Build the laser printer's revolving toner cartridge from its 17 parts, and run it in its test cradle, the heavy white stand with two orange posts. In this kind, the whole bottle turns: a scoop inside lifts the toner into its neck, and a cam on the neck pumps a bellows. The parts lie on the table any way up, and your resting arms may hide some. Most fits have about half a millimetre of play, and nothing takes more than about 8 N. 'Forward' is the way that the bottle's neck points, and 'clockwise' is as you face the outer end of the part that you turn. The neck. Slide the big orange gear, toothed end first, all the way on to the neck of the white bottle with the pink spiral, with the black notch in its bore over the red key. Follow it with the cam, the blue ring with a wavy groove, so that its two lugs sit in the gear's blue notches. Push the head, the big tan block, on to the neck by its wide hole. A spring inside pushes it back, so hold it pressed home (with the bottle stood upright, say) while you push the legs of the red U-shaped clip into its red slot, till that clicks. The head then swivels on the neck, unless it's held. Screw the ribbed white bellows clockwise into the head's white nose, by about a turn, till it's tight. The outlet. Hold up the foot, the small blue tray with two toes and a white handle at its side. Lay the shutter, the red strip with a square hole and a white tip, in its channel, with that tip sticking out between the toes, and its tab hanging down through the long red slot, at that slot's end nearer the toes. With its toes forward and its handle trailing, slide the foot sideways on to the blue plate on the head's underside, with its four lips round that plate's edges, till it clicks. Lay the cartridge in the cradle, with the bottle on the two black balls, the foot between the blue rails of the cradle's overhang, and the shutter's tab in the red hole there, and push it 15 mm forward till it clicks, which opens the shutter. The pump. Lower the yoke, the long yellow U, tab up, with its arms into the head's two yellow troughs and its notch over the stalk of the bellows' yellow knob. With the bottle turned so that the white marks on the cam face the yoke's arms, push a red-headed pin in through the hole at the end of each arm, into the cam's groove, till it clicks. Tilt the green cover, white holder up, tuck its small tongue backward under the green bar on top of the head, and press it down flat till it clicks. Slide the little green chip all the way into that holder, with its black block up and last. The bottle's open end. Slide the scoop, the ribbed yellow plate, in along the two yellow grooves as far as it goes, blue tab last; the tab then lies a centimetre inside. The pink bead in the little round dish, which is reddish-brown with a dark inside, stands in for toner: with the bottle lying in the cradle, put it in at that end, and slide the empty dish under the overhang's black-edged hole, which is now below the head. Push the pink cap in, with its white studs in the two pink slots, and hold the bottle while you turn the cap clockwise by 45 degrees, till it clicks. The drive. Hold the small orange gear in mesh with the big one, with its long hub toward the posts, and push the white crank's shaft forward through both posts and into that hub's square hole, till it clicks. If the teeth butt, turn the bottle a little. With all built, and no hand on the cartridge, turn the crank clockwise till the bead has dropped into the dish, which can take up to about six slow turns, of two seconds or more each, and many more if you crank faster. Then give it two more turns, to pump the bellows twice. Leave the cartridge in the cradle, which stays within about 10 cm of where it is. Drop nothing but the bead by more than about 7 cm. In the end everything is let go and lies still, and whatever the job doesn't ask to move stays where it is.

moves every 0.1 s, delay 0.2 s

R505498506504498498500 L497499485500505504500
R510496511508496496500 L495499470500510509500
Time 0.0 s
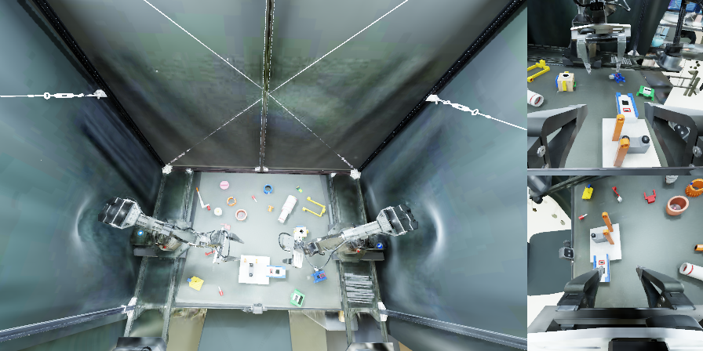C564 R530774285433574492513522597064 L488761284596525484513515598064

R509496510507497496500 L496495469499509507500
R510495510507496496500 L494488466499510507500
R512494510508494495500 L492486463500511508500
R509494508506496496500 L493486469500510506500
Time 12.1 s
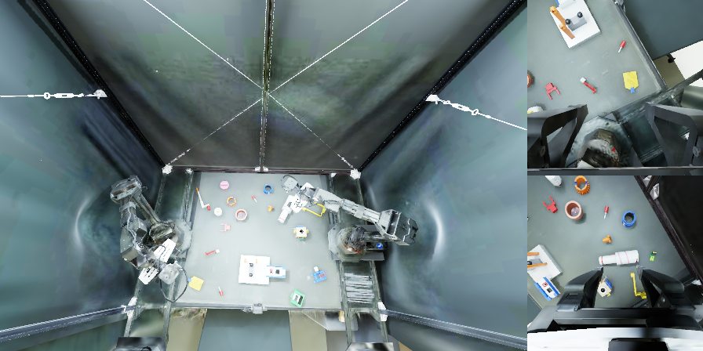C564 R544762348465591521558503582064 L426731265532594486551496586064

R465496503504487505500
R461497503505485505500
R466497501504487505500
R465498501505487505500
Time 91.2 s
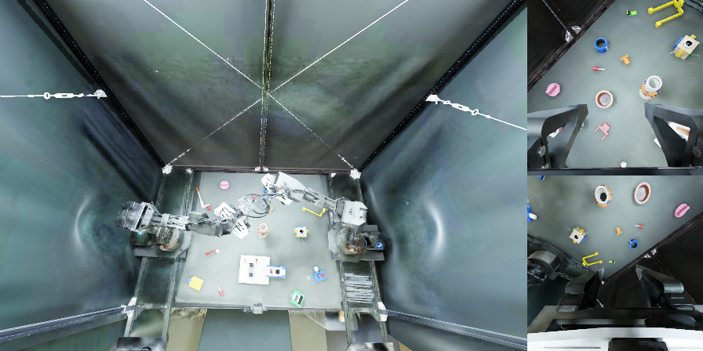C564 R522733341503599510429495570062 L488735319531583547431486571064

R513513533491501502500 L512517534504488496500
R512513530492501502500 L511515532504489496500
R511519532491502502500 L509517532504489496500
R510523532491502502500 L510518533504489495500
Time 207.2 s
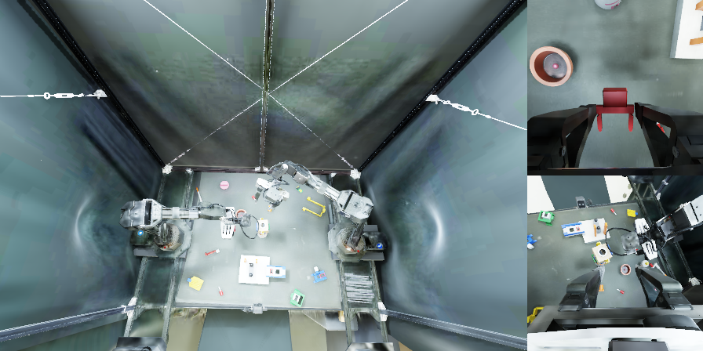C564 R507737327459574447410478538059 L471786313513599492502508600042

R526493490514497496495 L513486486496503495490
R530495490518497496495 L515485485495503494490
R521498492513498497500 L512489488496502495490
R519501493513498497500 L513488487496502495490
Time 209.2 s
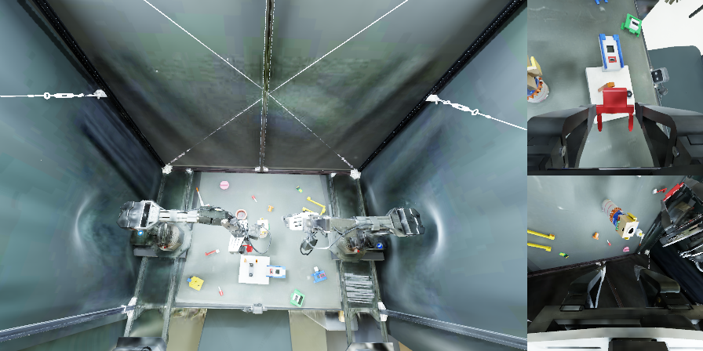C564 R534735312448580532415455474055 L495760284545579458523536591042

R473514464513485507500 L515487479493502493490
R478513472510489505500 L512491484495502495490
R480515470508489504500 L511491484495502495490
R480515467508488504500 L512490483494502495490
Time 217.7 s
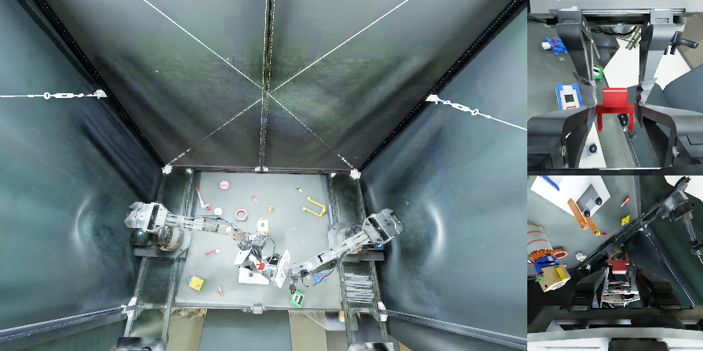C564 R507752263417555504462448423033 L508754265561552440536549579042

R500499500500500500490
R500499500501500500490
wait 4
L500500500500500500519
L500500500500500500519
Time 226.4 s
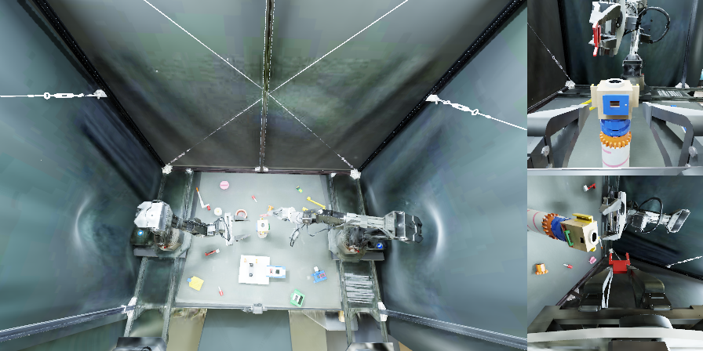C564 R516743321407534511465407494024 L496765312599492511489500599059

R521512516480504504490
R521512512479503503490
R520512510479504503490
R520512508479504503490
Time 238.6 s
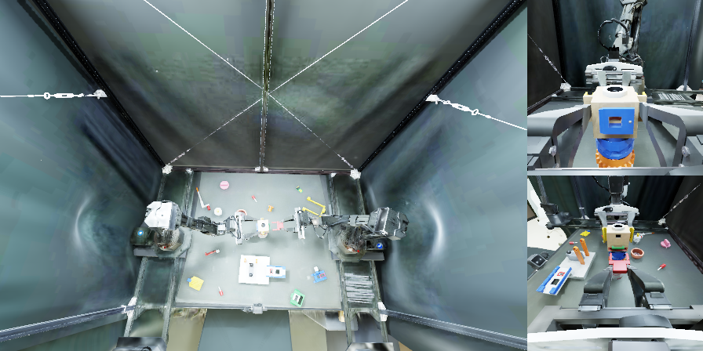C564 R530772317404527492492502600024 L507766313599491509491500600052

L497512500500500504490
L497512500500500504490
L497512500500500504490
L497511500500500504490
L497511500500500504490
L497512500500500504490
L497512500500500505490
L497512500500500506490
L497512500500500507490
L497511500500500508490
L497509500500500507490
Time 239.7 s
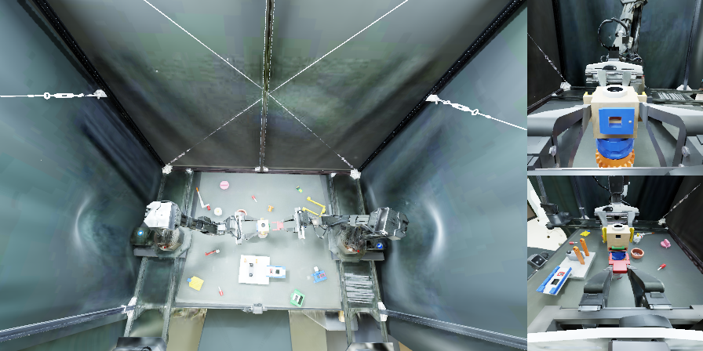C564 R530772317404527492492502600024 L507766313599493509491500600052

L497509500500500507490
L497509500500501505490
L497509500500500504490
L497509501500500504490
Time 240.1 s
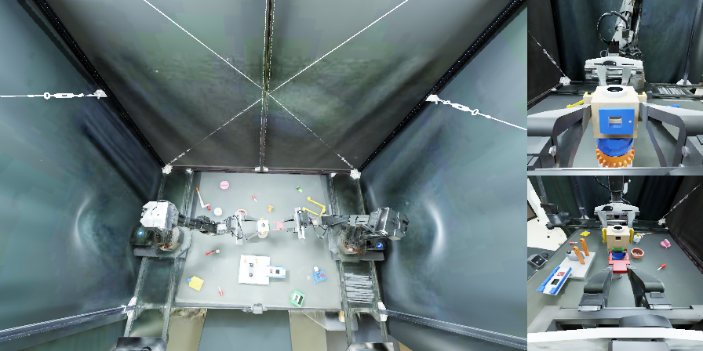C564 R530772317404527492492502600024 L507767313600497509491500600052

L497509500500500504490
L497509500500500503490
L497509500500500503490
L497509500500500503490
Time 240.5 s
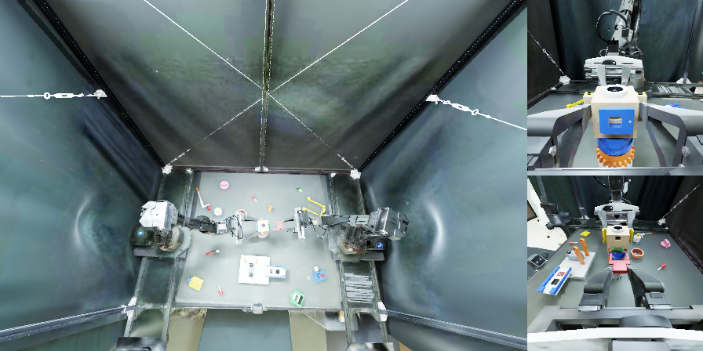C564 R530772317404527492492502600024 L507767313600498509491500600052

L497509500500500503490
L497509500500500503490
L497509500500500503490
L497509500500500503490
L497509500500500503490
L497509500500500503490
R499505498499500505490 L497509500500500503490
R498508497498500509490 L497509500500500503490
R499508497497500508490 L497509500500500503490
R497504498498500505490 L497509500500500503490
R495503499 L497509500500500503490
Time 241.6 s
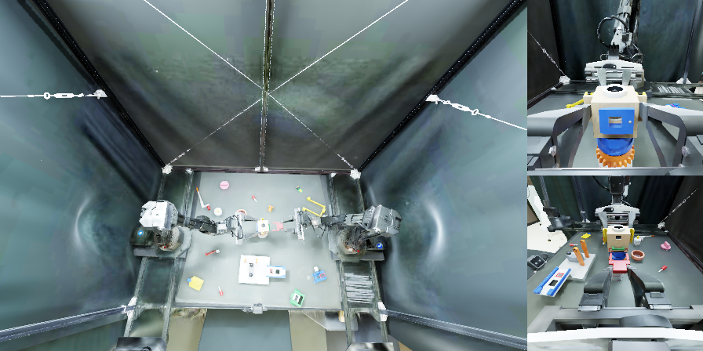C564 R530773316403521492492502600024 L507767313600498509491500600052

R495502498 L497509500500500503490
R493499499 L497509500500500503490
R490497500 L497509500500500503490
R491497500 L497509500500500503490
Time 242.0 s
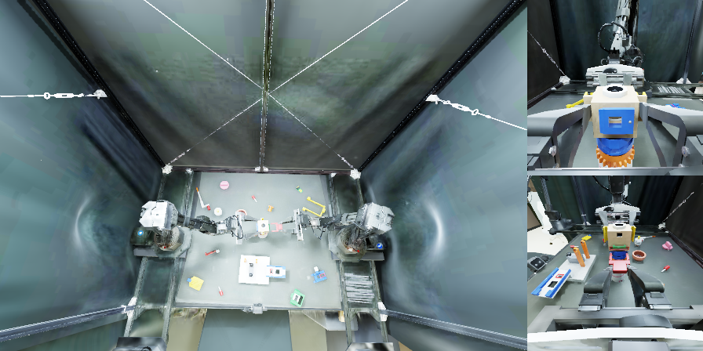C564 R529775316402519492492503600024 L507767313600498509491500600052

R493497501 L497509500500500503490
R495497501 L497509500500500503490
R496497501 L497509500500500503490
R497497501 L497509500500500503490
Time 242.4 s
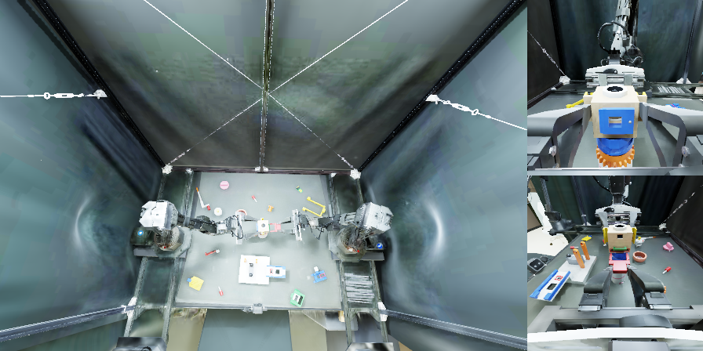C564 R527775315402518492492503600024 L507767313600498509491500600052

R497497501 L497509500500500503490
R497497501 L497509500500500503490
R497497501 L497509500500500503490
R497497501 L497509500500500503490
R497497501 L497509500500500503490
R497497501 L497509500500500503490
R497497501 L497509500500500503490
R497497501 L497509500500500503490
R497497501 L497509500500500503490
R497497501 L497509500500500503490
R497497501 L497509500500500503490
R497497501 L497509500500500503490
R497497501 L497509500500500503490
R497497501 L497509500500500503490
R497497501 L497509500500500503490
R497497501 L497509500500500503490
R497497501 L497509500500500503490
R497497501 L497509500500500503490
R497497501 L497509500500500503490
R497497501 L497509500500500503490
R497497501 L497509500500500503490
R497496501 L497509500500500503490
R496494502 L497509500500500503490
R497494501 L497509500500500503490
R497495501 L497509500500500503490
R498496501 L497509500500500503490
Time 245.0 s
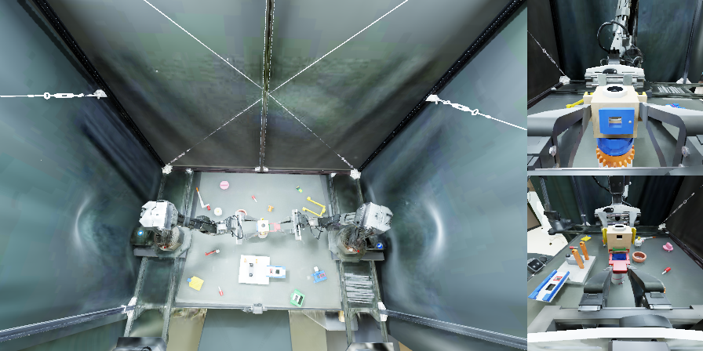C564 R527775316402519492492503600024 L507767313600498509491500600052

R498496500 L497509500500500503490
R498496501 L497509500500500503490
R498496501 L497509500500500503490
R498496501 L497509500500500503490
R498496500 L497509500500500503490
R498496501 L497509500500500503490
R498496501 L497509500500500503490
R498496500 L497509500500500503490
R498496501 L497509500500500503490
R498496501 L497509500500500503490
R498496501 L497509500500500503490
R498496501 L497509500500500503490
R498496501 L497509500500500503490
R498497500 L497509500500500503490
L497509500500500503490
L497509500500500503490
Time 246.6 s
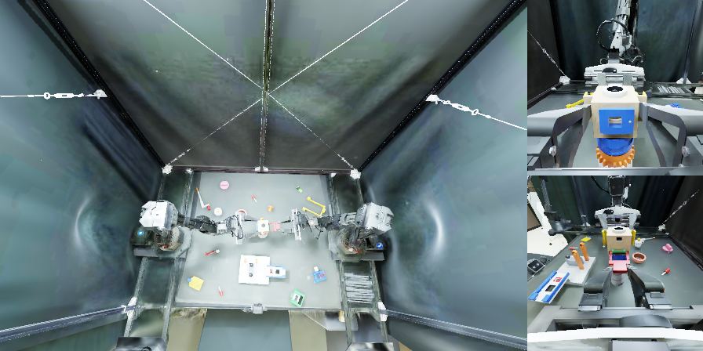C564 R526774316402518492492503600024 L507767313600498509491500600052

L497509500500500503490
R499499500 L497509500500500503490
R497500499 L497509500500500503490
R496501499 L497509500500500503490
R496502499 L497509500500500503490
R495502499 L497509500500500503490
R494501499 L497509500500500503490
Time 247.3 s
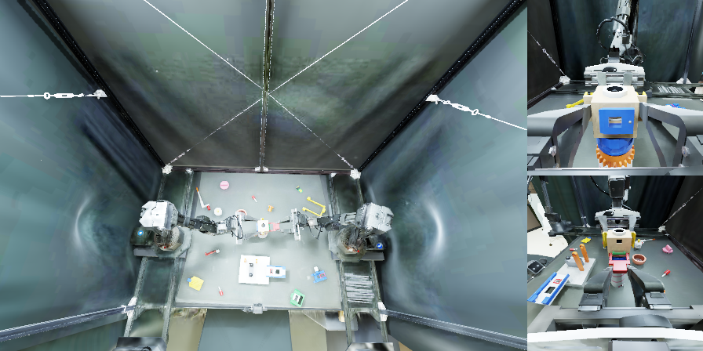C564 R526773316402517492492503600024 L507767313600498509491500600052

R493501499 L497509500500500503490
R492499499 L497508500
R490498499 L497508500
R488496498 L497509500500500503490
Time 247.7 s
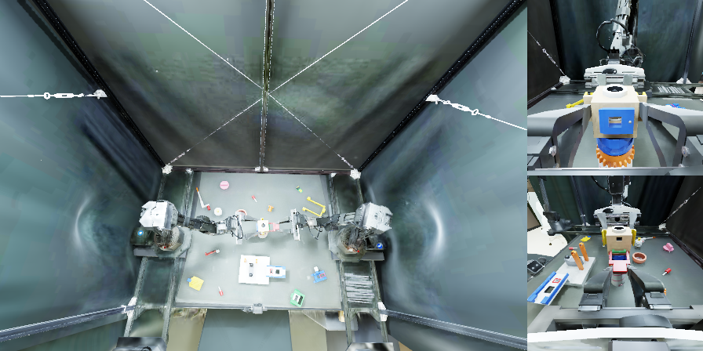C564 R525775316402519492492503600024 L507767313600498509491500600052

R486495499501500503490 L498509500500500503490
R500500500500500500490 L498509501
R500500500 L498508501
L498508501
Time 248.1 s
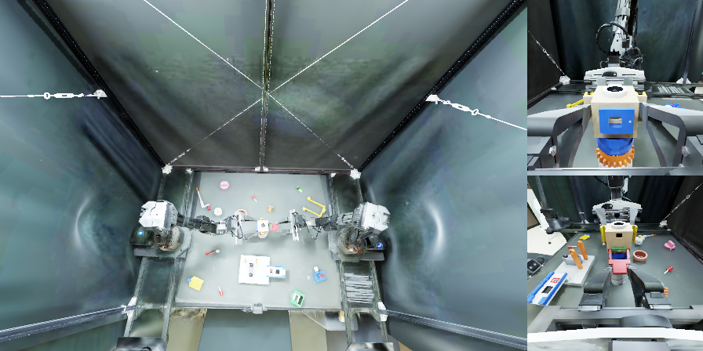C564 R524777316403521492493504600024 L507767313600498509491500600052

L498508500
R504498501 L498508501
R508498501 L498508501
R509497501501500495490 L498508501
R510497501502501489490 L498508501
R511498503503501485490 L498508501
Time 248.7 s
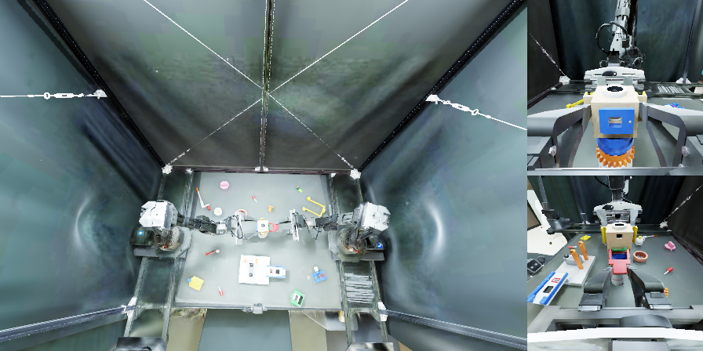C564 R524776315403521492492504600024 L507767313600498508492500600052

R509498502503501483490 L498508500
R507496502504501484490 L498508501
R506496502504500484490 L498508501
R503497502504500490490 L498508500
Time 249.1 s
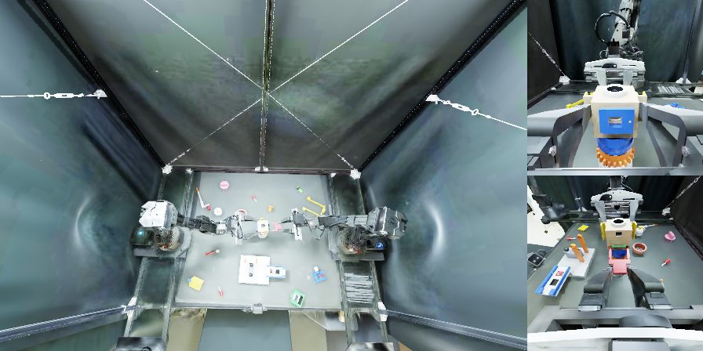C564 R527775316408538493494504600024 L507767313600498508492500600052

R501499502504499496490 L498508500
L498508500
L498508501
R498499501 L498508501
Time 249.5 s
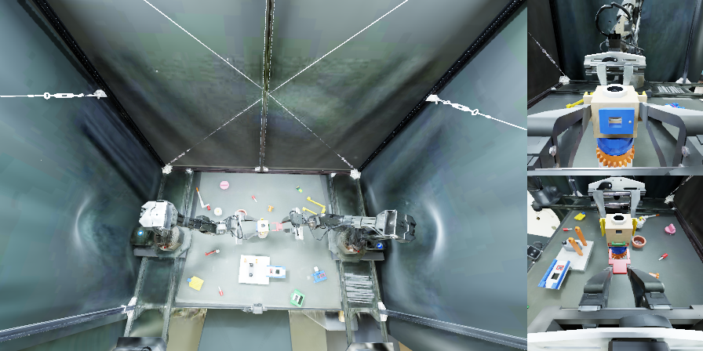C564 R529774316412548494495501600024 L507767313600498508492500600052

R498499501 L498508500
L498508500
L498508501
L498508501
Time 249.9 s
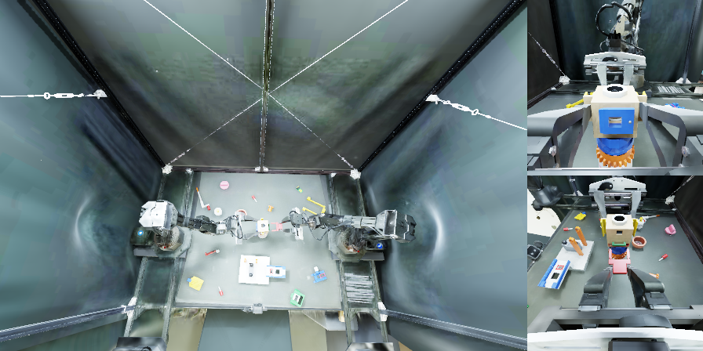C564 R528774316412547494494501600024 L507767313600498508492500600052

R497501500499501497490 L498508501
R494501500499500495490 L498508500
R495501500500500496490 L498508500
R494500499501499496490 L498508501
R493500499501499494490 L498508501
R495501499501499496490 L498508500
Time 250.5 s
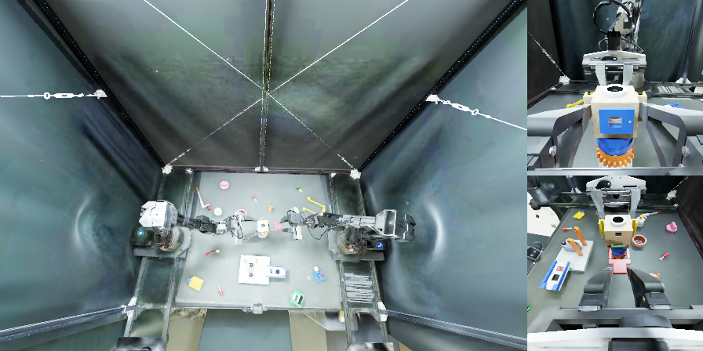C564 R527774316414551494495503600024 L507767313600498508492500600052

R497501500 L498508500
L498508500
L498509501
L498508501
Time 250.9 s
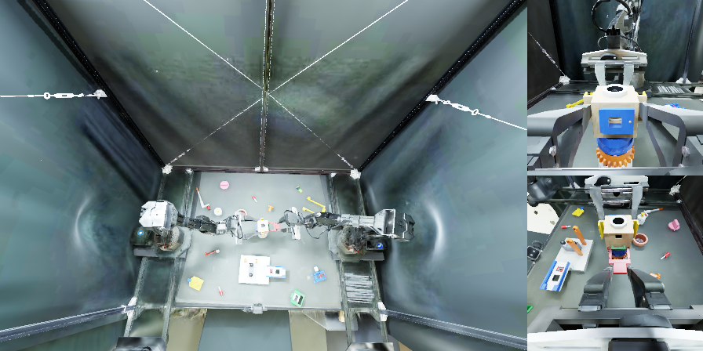C564 R525774316416554494495503600024 L507767313600498508492500600052

L498508500
L498508500
L498508500
L498508501
R500501499 L498508501
R500503498 L498509500
R500502498 L498509500
L498508500
L498508501
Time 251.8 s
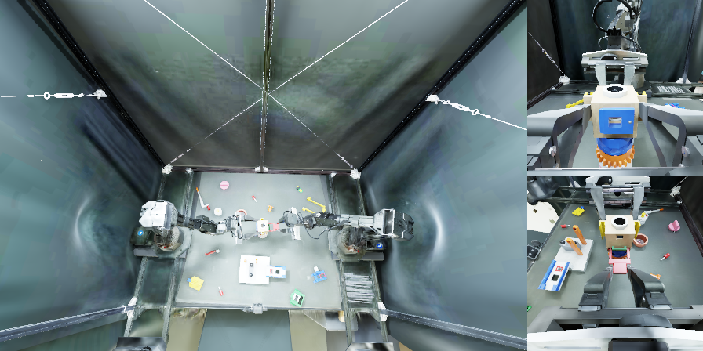C564 R525774316416554494494502600024 L507767313600498508492500600052

L498508501
L498508500
L498508500
L498508501
L498509501500500503490
R500502500 L498509500500500503490
R499503500 L498508500
R498503500 L498508500
